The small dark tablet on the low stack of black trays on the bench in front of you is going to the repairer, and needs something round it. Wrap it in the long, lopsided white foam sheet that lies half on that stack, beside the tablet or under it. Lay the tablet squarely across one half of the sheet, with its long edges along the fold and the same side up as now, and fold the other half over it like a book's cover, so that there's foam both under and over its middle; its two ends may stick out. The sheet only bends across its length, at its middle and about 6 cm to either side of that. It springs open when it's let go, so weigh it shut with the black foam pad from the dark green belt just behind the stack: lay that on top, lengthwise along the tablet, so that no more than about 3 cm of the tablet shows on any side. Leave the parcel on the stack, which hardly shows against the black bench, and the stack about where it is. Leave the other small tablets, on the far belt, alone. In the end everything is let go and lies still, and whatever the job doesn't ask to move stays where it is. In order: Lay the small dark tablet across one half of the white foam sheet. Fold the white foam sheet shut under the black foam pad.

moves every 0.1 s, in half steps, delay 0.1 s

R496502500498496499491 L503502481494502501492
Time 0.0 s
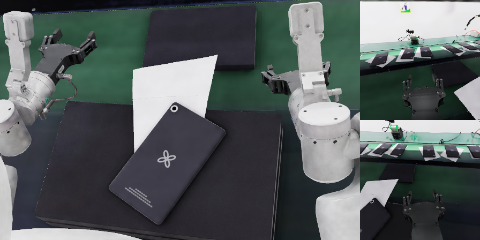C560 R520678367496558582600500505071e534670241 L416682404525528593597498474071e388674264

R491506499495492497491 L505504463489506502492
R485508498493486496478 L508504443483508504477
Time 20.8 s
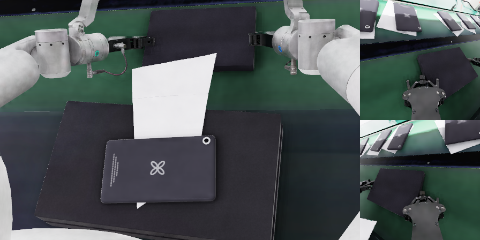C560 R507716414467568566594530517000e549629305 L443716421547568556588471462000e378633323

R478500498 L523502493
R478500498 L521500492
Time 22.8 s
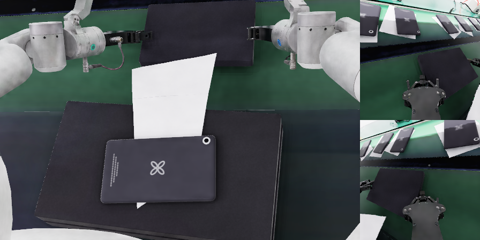C560 R507710413467568566594529517000e553626304 L443710421547568556588470463000e374630323

R479494499501496506500 L520494491
R479494499501496506500 L521494492
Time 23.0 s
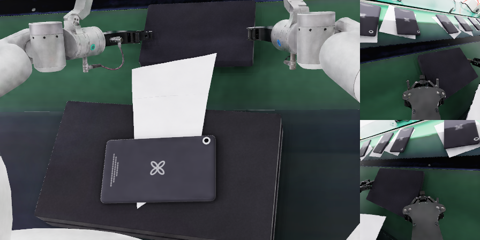C560 R507710413467568566594530517000e553626303 L443710421547568556588470463000e374630323

R482494498 L521496492
R482496498 L521496492
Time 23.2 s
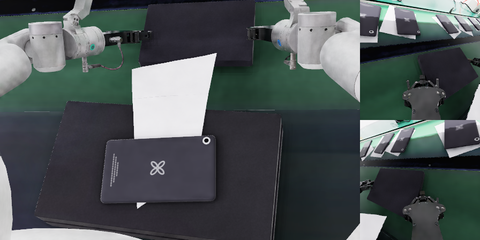C560 R506710413467568566594530517000e553626303 L443710421547568556588471463000e374630323

R482496498 L521496492
R482496498 L521496492
R482496498 L521496492
R482496498 L521496492
R482496498 L521496492
R482496498 L521496492
R466494490500492504500 L506494480500504493500
R453492481500488507500 L489492469499504490500
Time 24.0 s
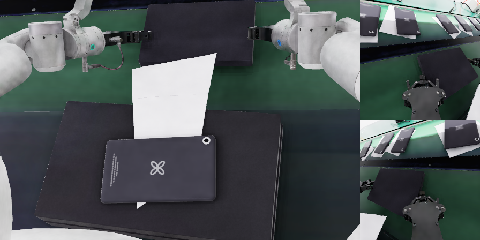C560 R506710413466567566594530517000e553626303 L442710420547568556588470462000e373630323

R438484467501484510500 L474486455498506489500
R437478462501484513500 L472476447499508487500
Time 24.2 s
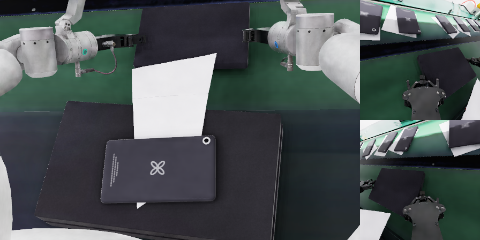C560 R502709411462567564592532521000e554626303 L439709417549567556587468462000e368630320

R445478467502486511500 L479478455499506490500
R453456463501486510500 L486460451499506490500
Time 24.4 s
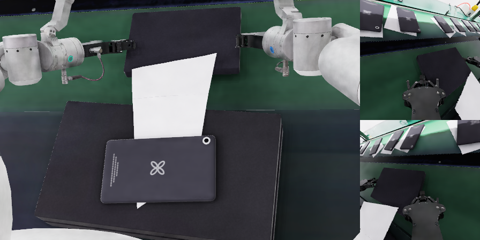C560 R498707408457565563590535525000e556625301 L434707413552565555585465461000e361628317

R455434455500484512500 L489434443499508487500
R459422450501484513500 L492424438499508487500
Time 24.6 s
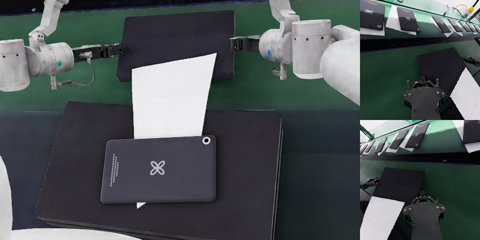C560 R495703403453564561588538528000e559623299 L431703408555564554584463460000e355626313

R463424443501484513500e543482459 L498424432500508488500e440478445
R466432431501486513500e544488450 L500434422500508488500e443482440
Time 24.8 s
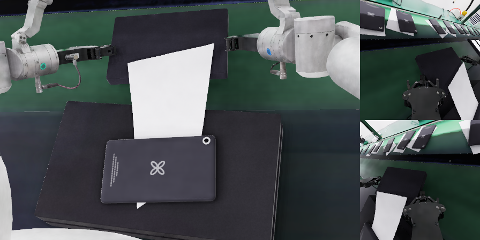C560 R492696399448562559585541533000e563621296 L429696402558563553582460459000e349622308

R470444421501488513500 L502444416499508487500
R476466416501488510500 L507462414499510487500
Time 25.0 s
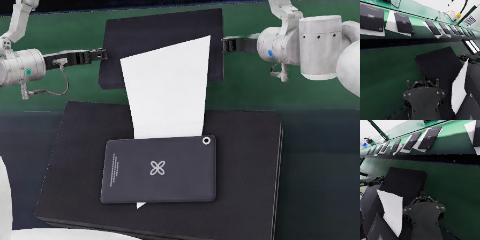C560 R490690392444560557583543536000e567619291 L427690395560561552580457457000e343620302

R481476422501490510500 L513474420500510488500
R483486434499490509500 L514486433499510490500
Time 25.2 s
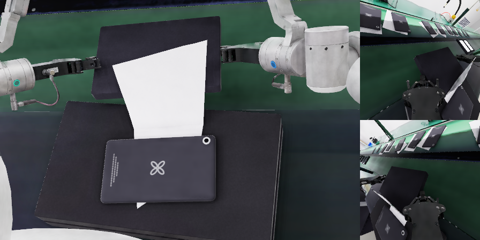C560 R489687384441558556580545538000e571618286 L426687387563558551577454456000e339618296

R484492433499490509500 L514490430498510492500
R483492423499490509500 L514490423498510492500
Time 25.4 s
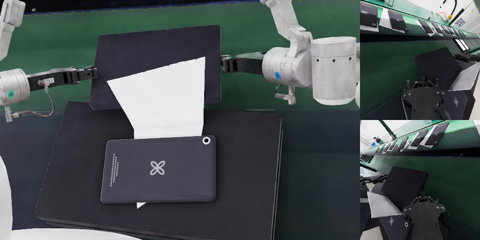C560 R489685379438556555578547540000e574617282 L426686381566557549575453454000e336617292

R486496429498492506500 L515492429498508492500
R485496431500492507500e516504456 L514494430500508493500
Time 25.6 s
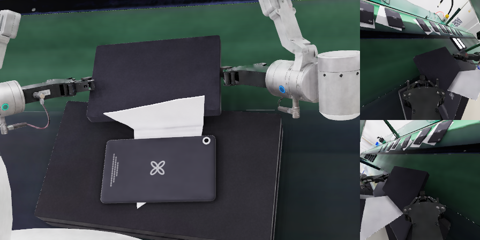C560 R489685372436555553577549542000e576616277 L426685374568556547573451453000e334615288

R483498423502492508500e517504451 L514498423501508491500
R483504427499494509500 L513500428500508493500
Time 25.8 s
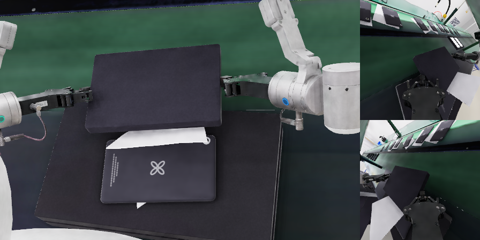C560 R488685366434554553575549544000e577616273 L426685368570554547572450451000e332613285

R484504425498492506500 L512500425500508493500
R484502421501492506500 L513498420503508492500
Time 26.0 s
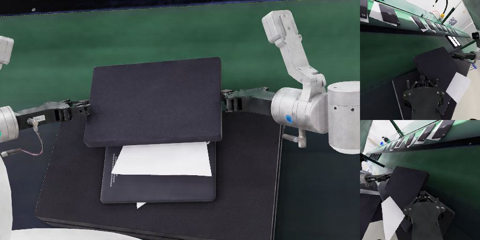C560 R488685359433552552574551545000e579615268 L426685362571553546570449450000e331612281

R484504428500494507500 L513502428500506493500
R486506429500494507500 L514502430499506494500
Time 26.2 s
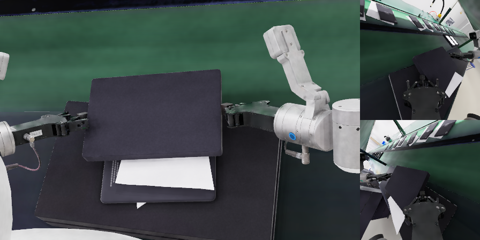C560 R488686353431551552573551546000e580614264 L426686355573551546569449448000e330610277

R485504431501494506500 L514500430503506495500
R486502448501494503500 L512498451500506496500
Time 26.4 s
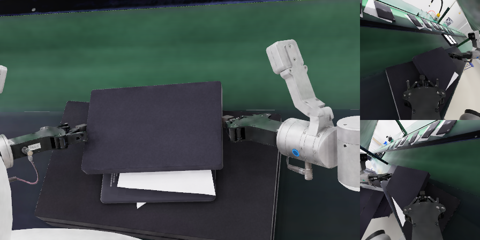C560 R488686347430550551571552547000e581613261 L426686349573550546568449447000e329609275

R486502455502494504500 L512502455500506496500
R485502457504496505500 L511502457503504495500
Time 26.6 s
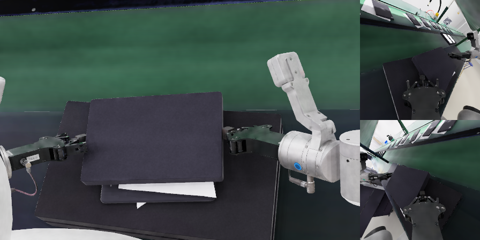C560 R488687343430549551571551548000e581612258 L426687345574550545567449447000e329607273

R486506455 L512504455500504496500
R487504465 L513500465
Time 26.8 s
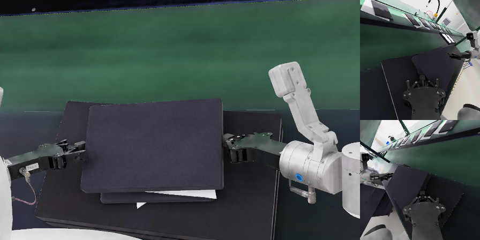C560 R487687339429548552570551549000e582611256 L426688342574549546567449446000e328607272

R488506474503496502500 L513502473502504497500
R488508478503496502500 L512504477505504496500
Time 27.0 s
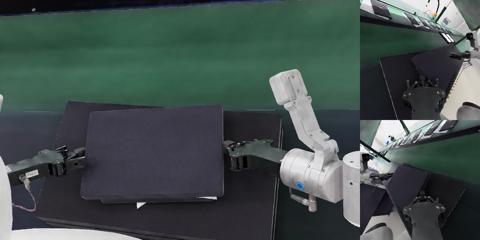C560 R487688337429548552570551549000e582611255 L426688340575548546566449445000e328606271

R488510478501496503500 L511506479
R487504482 L512504484
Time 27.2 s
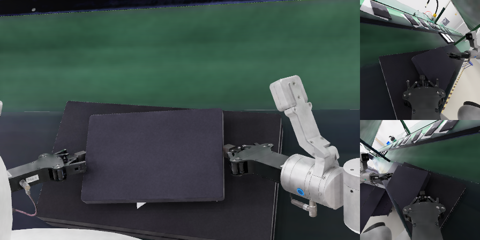C560 R487689336429547552570550550000e582611255 L426689338575547547566450445000e328606271

R489508488503496502500 L513504487502504497500
R489510491 L514506490504504498500
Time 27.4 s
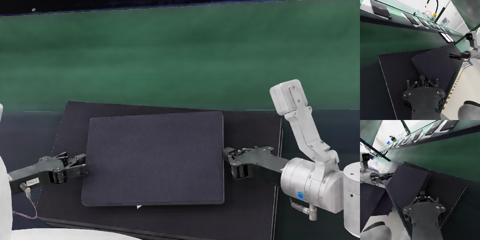C560 R487690335429546553570550551000e582611255 L426690338575547547566450444000e328607271

R488514490 L512512489
R488508490 L513508491
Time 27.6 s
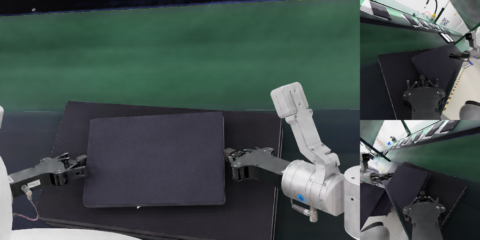C560 R487691335429545553570549552000e582612255 L426691337575546547566451443000e328607271

R488506490 L513502491
R488502490 L513498491
